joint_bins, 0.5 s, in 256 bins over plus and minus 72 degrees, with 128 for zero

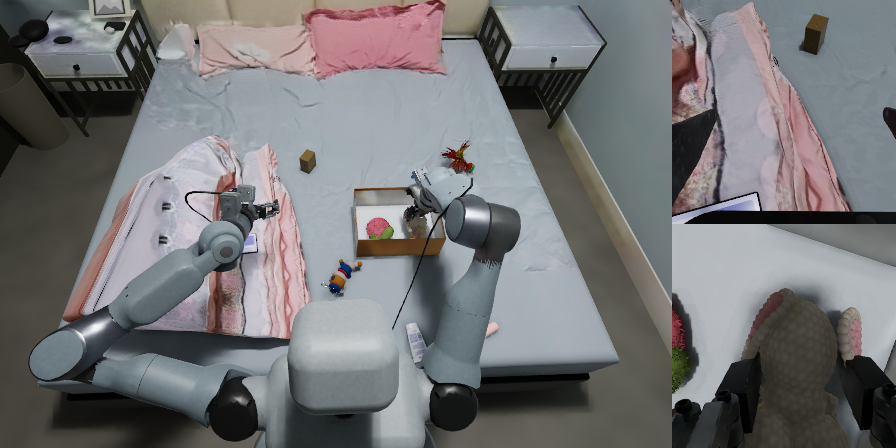R joints -111 -77 30 80 143 -33 -20, 608 -283 44, 23 6 -97, 33 -94 2, 47. L joints 112 20 -101 -124 -140 30 -56, 543 215 288, 81 -12 -57, -13 -99 2, 101. Camera -92 5 1153, 53 -1 -85, -4 -100 -2

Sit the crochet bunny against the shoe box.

132 128 128 128 127 125 126 4 128 128 128 128 128 128 128 255
